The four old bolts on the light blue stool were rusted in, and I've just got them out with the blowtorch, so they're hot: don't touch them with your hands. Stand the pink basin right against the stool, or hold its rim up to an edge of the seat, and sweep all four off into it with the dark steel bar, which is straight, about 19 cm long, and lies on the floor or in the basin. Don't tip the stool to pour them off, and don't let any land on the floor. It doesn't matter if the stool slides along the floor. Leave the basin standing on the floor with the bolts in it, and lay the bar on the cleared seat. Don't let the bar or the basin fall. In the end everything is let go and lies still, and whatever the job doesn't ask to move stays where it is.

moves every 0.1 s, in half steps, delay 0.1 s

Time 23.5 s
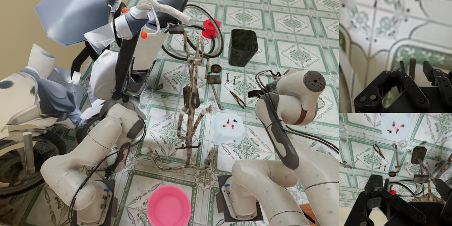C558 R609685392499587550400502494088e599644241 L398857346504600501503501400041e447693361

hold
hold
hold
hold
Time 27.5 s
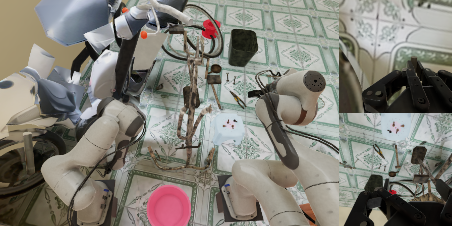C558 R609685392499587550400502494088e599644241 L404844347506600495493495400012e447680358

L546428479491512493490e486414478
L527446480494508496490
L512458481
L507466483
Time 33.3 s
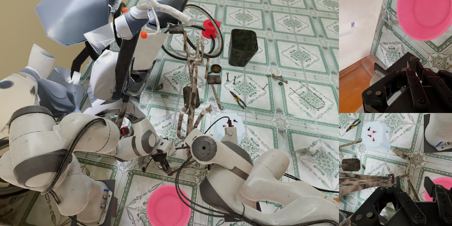C558 R548703324529591531505530405050e632650244 L505754314544575451482561577012e414617300

R445518477495474485500 L501436491495526474490
R450516480497476486500 L502440493496526476490
R457514481499480490500 L503446497496522476490
R462512484499484492500 L505450496494518479490
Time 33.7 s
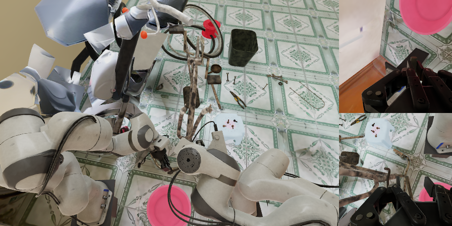C558 R541706320532588534520529406050e628644248 L505746314545571447498561579012e409616297

R466510487499486492500 L507456495493516481490
R469508490500486494500 L507458495494514483490
R469506492500486494500 L508460497494514483490
R472506493500486494500 L508460499492514484490
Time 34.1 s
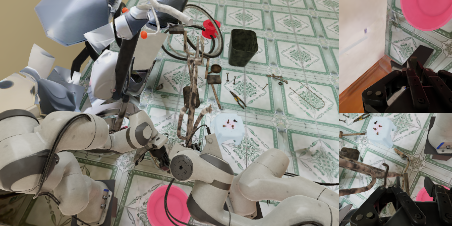C558 R539708318533587536526528408050e626641249 L504743314546569445505560580012e406616297

R477502495501490496500 L508464499493512486490
R480502497501492496500 L508470499493510487490
R482500498501492497500 L508472497492508490490
R484498502501494497500 L507476495493508492490
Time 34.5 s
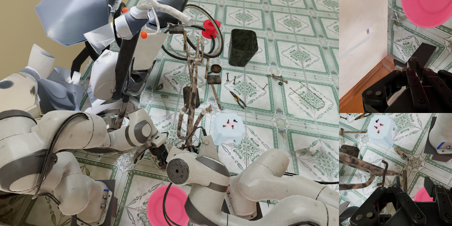C558 R537709317534587536530527408050e625640250 L505741314547568444509560580012e405616296

R486496503501494497500 L507476495493506492490
R488496502 L508478497493506492490
R489494504 L508478497493506492490
R489494504 L507480495491506493490
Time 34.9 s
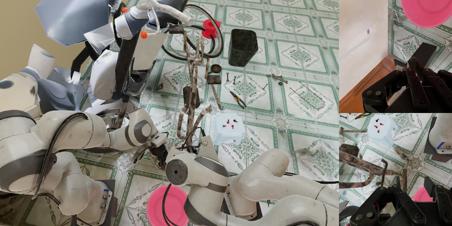C558 R537709317534587536530526408050e624640250 L504740314546568443510559580012e405616296

R491494505 L507480495491506493490
R493496505 L508484497494504494490
R497498503 L506490500496502495490
L504496499
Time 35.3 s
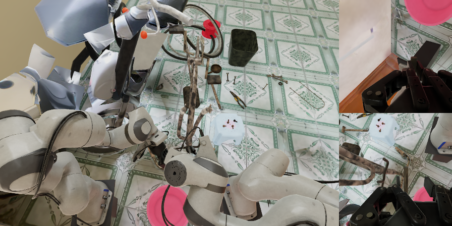C558 R535709317534586538533527409050e624639251 L505738314547565441513561578012e405616296

hold
L502504499
L502504499
L502504499
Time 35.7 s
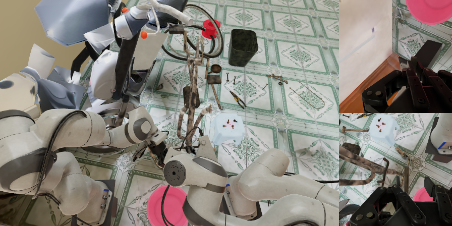C558 R535709318534586538532527409050e624639251 L505737314547565440514562578012e405616297

L502504499
L502504499
L504502501
hold
hold
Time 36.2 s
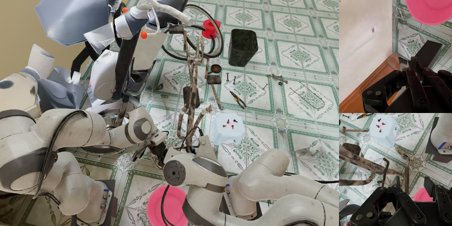C558 R535709318534586538532527409050e623639251 L505738314547564440514562577012e405616297

hold
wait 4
R505514509
R510530517499498498500
R517542524501498497494
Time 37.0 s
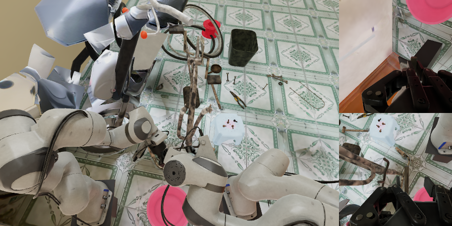C558 R535709318534586538533527409050e623639251 L506738314548564440514562577012e405616297

R520550527501498496494
R521550524
R516540520
R514534516499500498494
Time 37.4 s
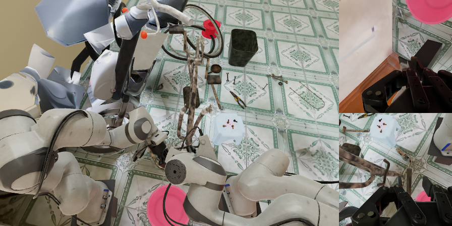C558 R537715321535585539534527410044e623639250 L506738314548564440514562577012e405616297

R511530513497500499494
R510530511
R510530511
R510528509
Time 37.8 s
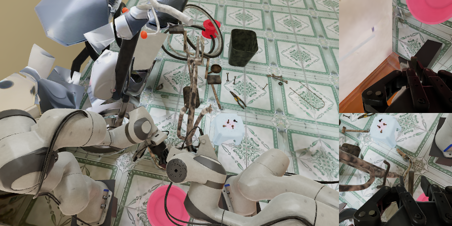C558 R538717323535585539534527410038e623639250 L506738314548564440514562577012e405616297

R511528507498500501495
R511528507498500501495
R508524506498500501464
R507520502498500501468
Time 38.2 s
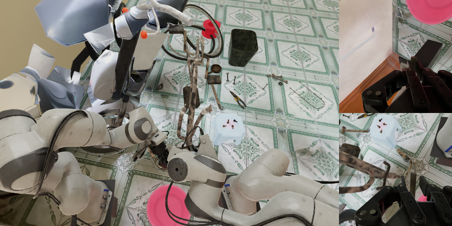C558 R539719324535585539534527410031e623639250 L506738314548564440514562577012e405616297

R506518500498500501471
R506516498498500501481
R504514499498500501488
R504514499498502501488
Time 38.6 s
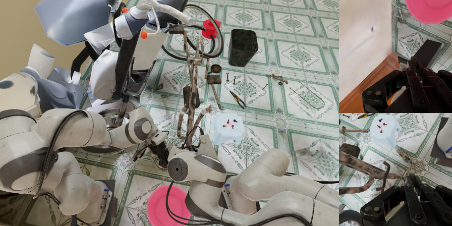C558 R539719324535585539535527410012e623639251 L506738314548565441513562578012e406616297

R504514499498502501488 L499500496
R504514499 L499498496
R503512497 L499498496
R503508497 L499496496
R503506497 L501494496
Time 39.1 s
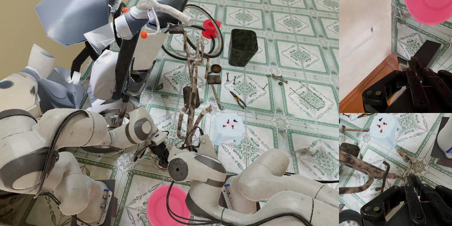C558 R539720324535585539535526410012e623639251 L506739314548565441513562578012e406616297

R501504497 L501494496
L501494496
L501494496
L501494496
L501494496
L501494496
L501494496
L501494496
R500500500500502500514 L501494496
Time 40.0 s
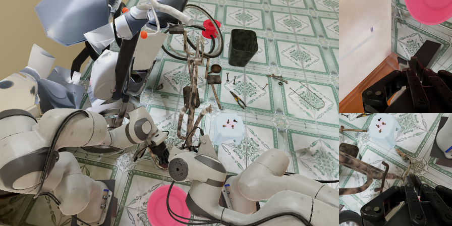C558 R540721324535585538535526410012e623638251 L506739314548565441513562578012e406616297

R500500500500502500511 L501494496
R500500500500502500510 L499494496
R496496499 L498502505
R493492498 L494508508
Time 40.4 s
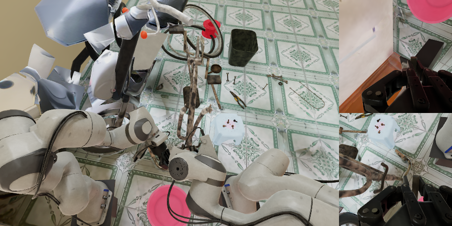C558 R541722324536585537533526409022e623638251 L506737313548564440516561577012e405616296

R493492498 L493512509
R493492498 L493512509
R493492498 L493512509
R495492498 L493512509
R497492497 L494510508
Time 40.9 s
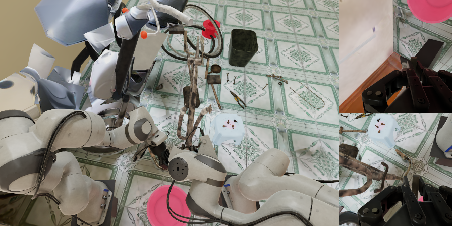C558 R540722324536586538533526409022e623638251 L506737313548564440515561577012e405616296

R499496498 L498508507
R503500501 L500504506
R507504502 L501502504
R507504502 L503500503
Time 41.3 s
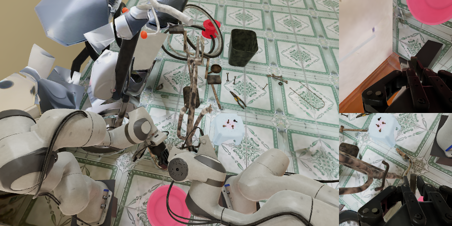C558 R539721324535586538534526410022e623638251 L505738314548564440514562577012e405616297

R507504502 L503500503
R507504502 L503500503
R507504502 L503500503
R507504502 L503500503
R507504502
R505502502
R505502502
hold
R503500501500498500478
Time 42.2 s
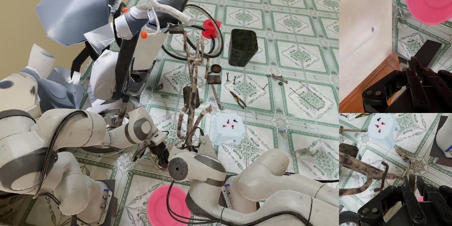C558 R540722324536586537534526409022e623638251 L505738314548564440514562577012e405616297

R501498502500498500478
R501498502500498500482
R500498500500498500488
R500498500500498500488
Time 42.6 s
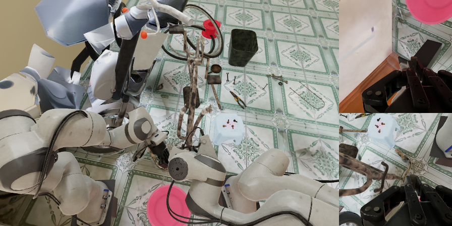C558 R540722324536586537534526409012e623638251 L505738314548564440514562578012e405616297

R500498500500498500488
hold
hold
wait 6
L501500497500502500530
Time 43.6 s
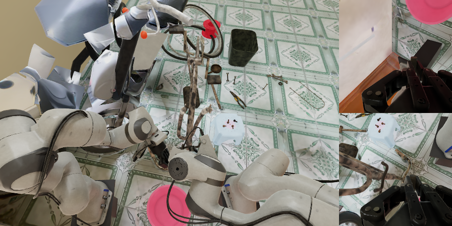C558 R540722324536586537534525409012e623638251 L505738314548564440514562578012e405616297

L499500498500502500530
L499500498500502500529
L497500499501500502519
L496502501499500503510
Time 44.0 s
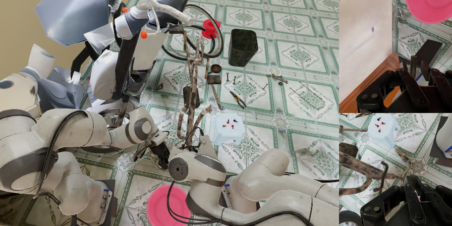C558 R540722324536586538534525410012e623638251 L506738314548564440514562578037e406616297

hold
hold
hold
hold
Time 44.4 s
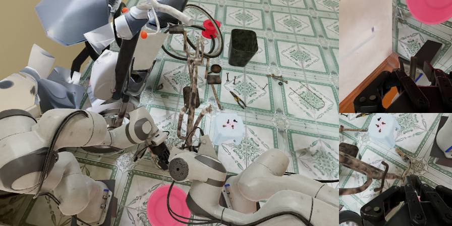C558 R540722324535586538534526410012e623638251 L506738314547565440514562577042e406616297

hold
hold
hold
R514492504 L485506501500500500508
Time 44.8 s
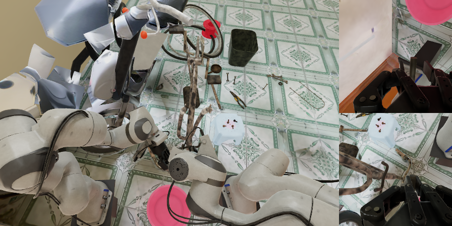C558 R540722324535586538534526410012e623638251 L506738314547565440513562577042e406616297

R525484506500504500490 L473512501500498500508
R543460506500510500490 L463540503500496506513
R557440505497516499490 L454566502501494510507
R556434501497516499490 L456576503502492512505
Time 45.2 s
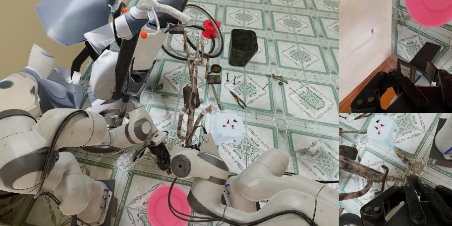C558 R543719325536586536531525408012e625640251 L503740314546565440511563577056e406616298

R552424498497520497490 L463588505503492514500
R549416495495526498490 L472596506503490516500
R545408495494530496490 L479600507505490515500
R541402496492536496490 L485606505506488517500
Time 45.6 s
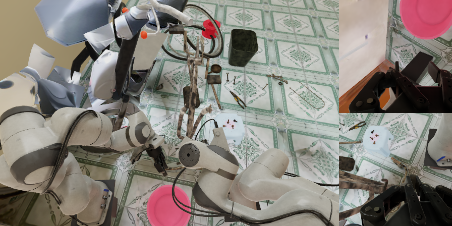C558 R553708325541587529520522405012e628643248 L498753315542570442501563577058e413617302

R538398499492540494490 L488610502506488517500
R532406499492540494490 L494600502505490515500
R532406499492542494490 L495600504506492517500
R532406499490546495490 L496602508506492517500
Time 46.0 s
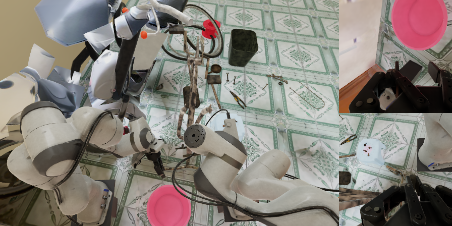C558 R559697325545587519506518402012e626644247 L495766316538574445491562578058e422620306

R535404502489550493490 L494604508507490519500
R536402506487554494490 L492608507507490521500
R541408513485556493490 L487610507507490521500
R543414519485558493490 L486610507506488521500
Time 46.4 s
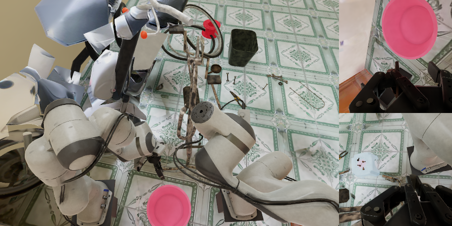C558 R568684325549587502482513403012e618641246 L493781317532579448480559578058e434625313

R551428529482560492490 L485608505506488521500
R555438536482560492490 L483608506506488523500
R560458544480558492490 L482608502508490523500
R563474552480556492490 L483608500507490521500
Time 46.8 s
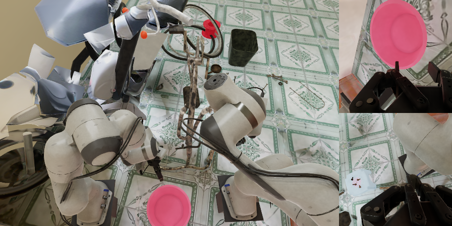C558 R578676329547586483456506410012e611636249 L489795318525583450470555578058e445633318

R561496557483552493490 L485606493507490519500
R559512559483550493490 L488604490506492517500
R554520557485546495490 L490598489505494515500
R549536559488540496490 L495588487506496511500
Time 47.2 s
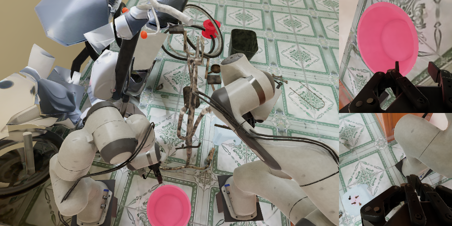C558 R588677336542584465437499423012e605631255 L487809316519585452462552577058e455642321

R543548561492536496490 L497574486507496508500
R536552559496530495490 L500562487506498504500
R528548549498524494490 L500546489507500502500
R519542542499520496490 L500534494506502500500
